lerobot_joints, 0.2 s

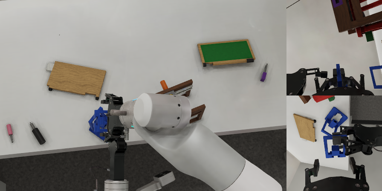R joints 48 -8 -43 -71 136 -49 -73, 512 137 183, 30 42 -85, -95 13 -28, 68. L joints -22 24 72 -66 41 49 51, 515 114 128, 95 -12 28, 30 27 -91, 8. Camera 193 89 1060, 38 -5 -92, -12 -99 0
{"right_j1.pos": 47.9, "right_j2.pos": -7.7, "right_j3.pos": -43.1, "right_j4.pos": -70.6, "right_j5.pos": 136.1, "right_j6.pos": -48.9, "right_j7.pos": -72.6, "right_grip.pos": 96, "left_j1.pos": -21.6, "left_j2.pos": 23.7, "left_j3.pos": 72.5, "left_j4.pos": -65.9, "left_j5.pos": 40.9, "left_j6.pos": 48.8, "left_j7.pos": 51.0, "left_grip.pos": 11}

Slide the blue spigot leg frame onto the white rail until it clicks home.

{"right_j1.pos": 47.8, "right_j2.pos": -7.7, "right_j3.pos": -43.1, "right_j4.pos": -70.6, "right_j5.pos": 136.1, "right_j6.pos": -48.9, "right_j7.pos": -72.5, "right_grip.pos": 96, "left_j1.pos": -20.7, "left_j2.pos": 23.4, "left_j3.pos": 71.0, "left_j4.pos": -65.5, "left_j5.pos": 42.1, "left_j6.pos": 48.1, "left_j7.pos": 51.2, "left_grip.pos": 0}
